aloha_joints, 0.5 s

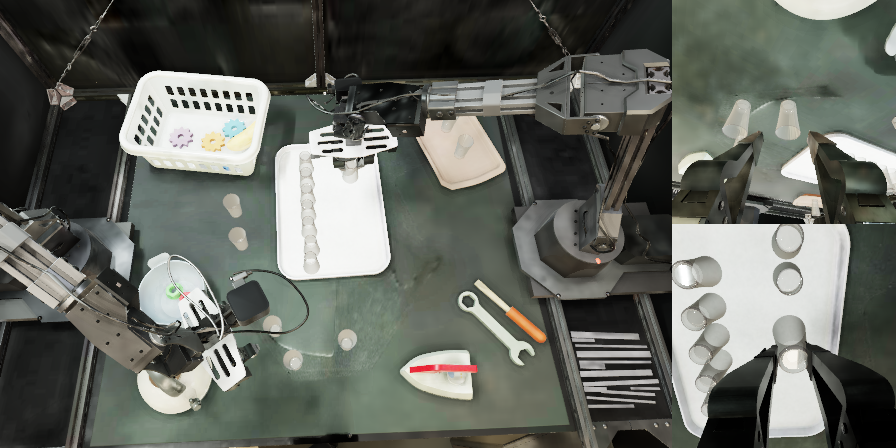R joints -16 18 2 -11 66 74, 160 -57 101, 16 0 -99, 6 -100 1, 25. L joints -39 3 30 34 51 -88, -155 136 96, 20 -40 -89, 87 50 -3, 52. Camera -295 -3 842, 41 -2 -91, -5 -100 0
[-0.680, 0.044, 0.530, 0.589, 0.897, -1.536, 0.86, -0.279, 0.320, 0.036, -0.191, 1.156, 1.292, 0.42]

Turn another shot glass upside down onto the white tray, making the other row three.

[-0.683, 0.063, 0.540, 0.598, 0.895, -1.548, 0.86, -0.290, 0.321, 0.032, -0.198, 1.152, 1.296, 0.32]
